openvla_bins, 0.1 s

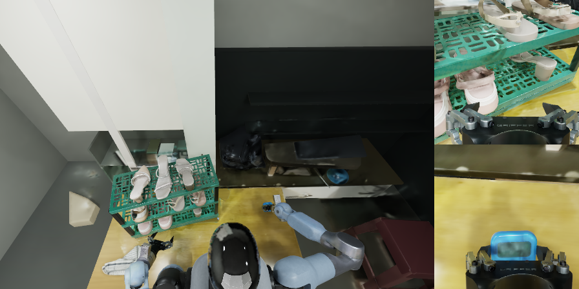R 375 462 1388, -5 24 97, 99 -7 7, 72. L -308 536 1115, 17 -13 98, 98 16 -15, 103. Camera 1394, 0 -69 -72

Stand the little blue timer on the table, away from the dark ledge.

123 136 119 128 128 128 148 128 128 128 128 128 128 255
